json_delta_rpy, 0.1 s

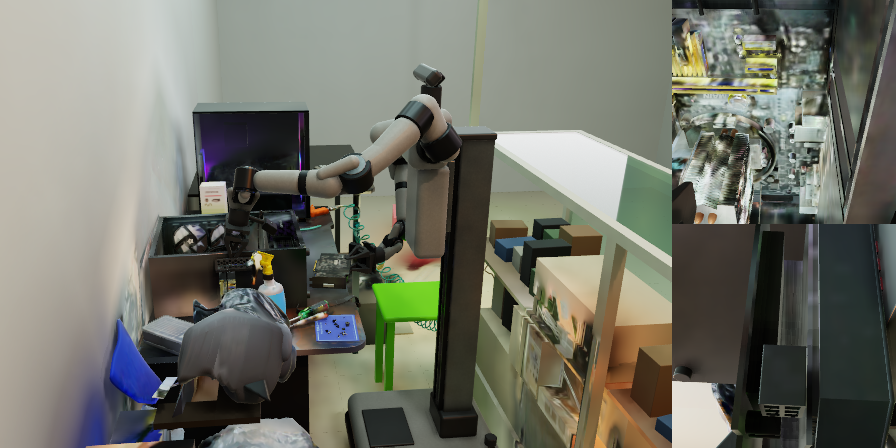R 206 -120 18, 88 48 0, 0 0 -100, 36. L 561 125 175, 20 -4 -98, -6 100 -5, 69. Camera 431 1800 863, -9 -94 -34, -100 10 0

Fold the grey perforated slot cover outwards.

{"right": {"position": {"x": 0.4, "y": 0.0, "z": 0.5}, "rotation": {"roll": 0.1, "pitch": 0.0, "yaw": 0.1}, "grip": 0.00}, "left": {"position": {"x": -0.3, "y": 4.1, "z": -1.0}, "rotation": {"roll": -0.2, "pitch": 0.0, "yaw": 0.0}}}
